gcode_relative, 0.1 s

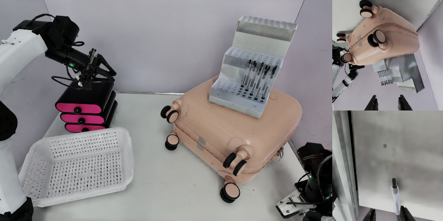R 103 -462 44, -7 -27 -96, 97 19 -13, 27. L 387 198 341, 15 -82 -56, 97 2 23, 22. Camera -176 8 685, 76 1 -65, 3 -100 2

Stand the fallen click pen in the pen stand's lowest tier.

T1 G91 G1 X0.4 Y-0.7 Z-3.7 A0.0 B0.0 C0.0 S27.7
T2 G91 G1 X0.0 Y0.0 Z0.0 A0.0 B0.0 C0.0 S23.1
